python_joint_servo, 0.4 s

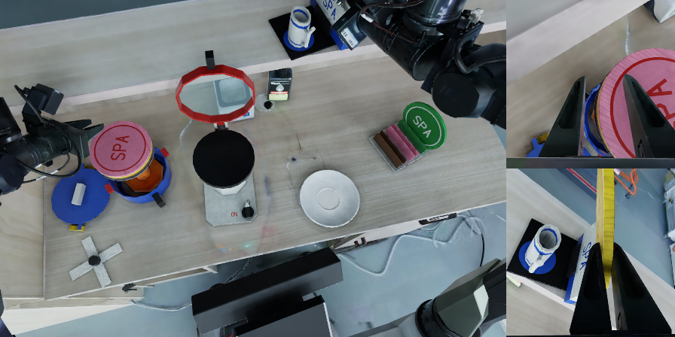R joints 15 90 -85 -5 -13 -39, 497 -268 435, 96 5 -26, 19 -81 55, 6. L joints -4 123 -102 9 -34 22, 554 209 196, 54 -61 -58, -68 -72 13, 29. Camera 140 0 792, 34 -12 -93, -32 -95 0
right.servo_j([0.261, 1.570, -1.488, -0.095, -0.231, -0.673])
right.gripper.move(0.006)
left.servo_j([-0.071, 2.149, -1.773, 0.148, -0.590, 0.389])
left.gripper.move(0.029)

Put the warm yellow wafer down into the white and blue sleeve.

right.servo_j([0.286, 1.659, -1.683, 0.058, -0.345, -0.591])
right.gripper.move(0.002)
left.gripper.move(0.028)
